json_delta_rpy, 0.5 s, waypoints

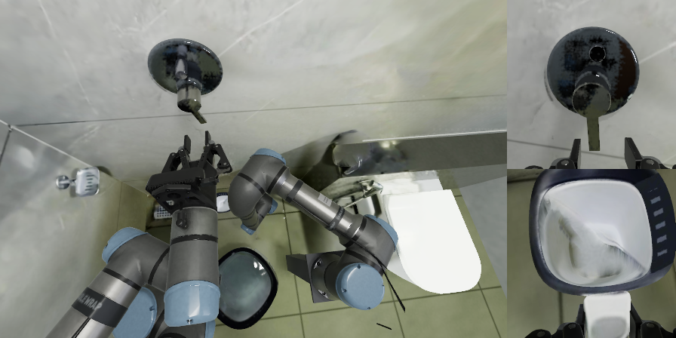R 393 34 165, -2 32 -95, 100 -7 -4, 38. L 364 91 1075, 98 0 -21, 4 -98 17, 43. Camera 142 11 1489, 33 -8 -94, -10 -99 5

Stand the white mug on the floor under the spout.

{"right": {"position": {"x": -0.3, "y": 5.8, "z": -58.0}, "rotation": {"roll": -1.1, "pitch": -2.5, "yaw": 3.6}, "grip": 0.00}, "left": {"position": {"x": 0.0, "y": 0.1, "z": 0.0}, "rotation": {"roll": 0.0, "pitch": 0.1, "yaw": 0.1}}}
